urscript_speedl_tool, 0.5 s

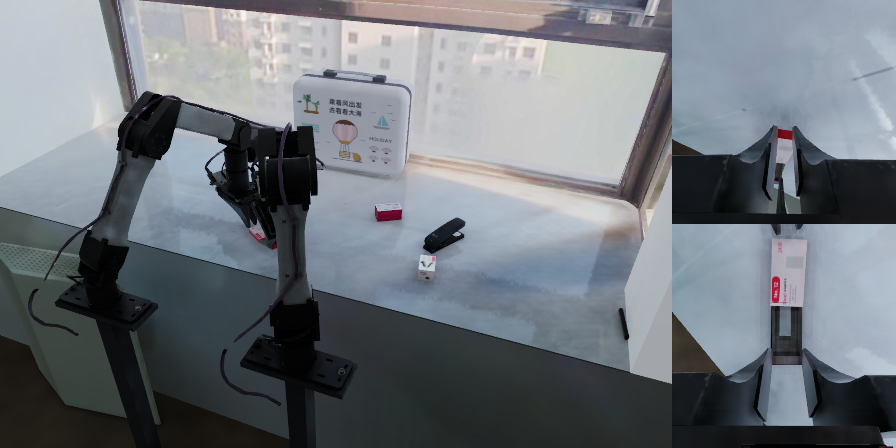R -146 754 1087, -35 79 50, 82 1 57, 32. L -225 774 1200, -2 100 -1, 70 2 71, 16. Camera 794, 0 55 84, 100 0 0

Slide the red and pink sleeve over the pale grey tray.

speedl(in_tool([-0.009, -0.001, 0.008, -0.02, -0.02, 0.03]), a=5) # right
rq_move(168) # right
speedl(in_tool([-0.012, 0.002, 0.000, -0.06, 0.02, 0.36]), a=5) # left
rq_move(208) # left
